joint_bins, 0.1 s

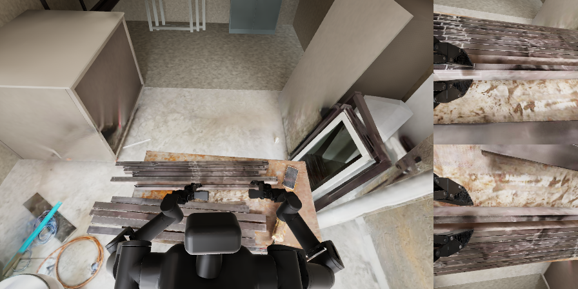R joints -9 -47 23 -101 28 9 46, 518 -235 57, 53 36 -77, 82 3 57, 43. L joints -18 33 -46 -110 -42 38 -45, 496 87 45, 56 -32 -76, -81 -4 -59, 24. Camera -85 -14 1231, 62 1 -79, 3 -100 2

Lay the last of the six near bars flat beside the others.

123 131 131 136 128 125 131 104 129 128 128 127 128 128 128 56
